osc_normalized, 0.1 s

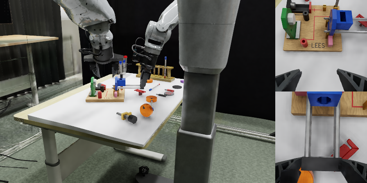R 288 -222 65, 25 14 -96, 45 -89 -1, 53. L 371 -36 144, 22 -44 -87, -89 -46 1, 49. Camera -139 736 389, 41 -85 -32, -90 -43 0

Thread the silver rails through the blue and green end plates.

[0.012, 0.007, 0.001, 0.000, 0.000, 0.000, 0.69, 0.000, 0.000, 0.000, 0.000, 0.000, 0.000, -0.27]
